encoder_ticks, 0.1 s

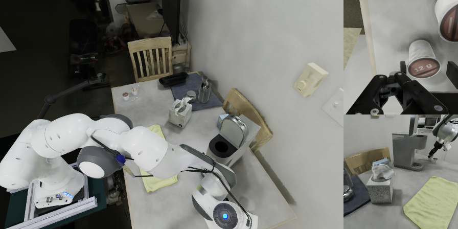R joints -22 58 -15 -76 50 146 -68, 691 -417 50, 42 1 -91, 0 100 1, 62. Camera 361 -472 954, 23 61 -76, 93 -36 0
1800,2707,1878,1182,2621,3712,1272,62

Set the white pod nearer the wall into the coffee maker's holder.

1798,2711,1882,1184,2618,3727,1269,22
